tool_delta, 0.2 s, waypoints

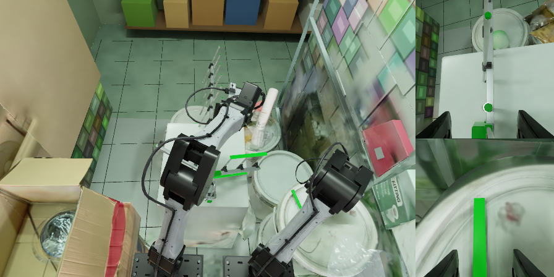R 515 926 329, 74 67 2, 3 -1 -100, 40. L 61 724 570, -24 74 63, 95 32 -1, 49. Camera 1839, 1 84 54, 100 -1 0

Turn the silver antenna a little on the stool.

R500500500500500500499 L495503530500497504501
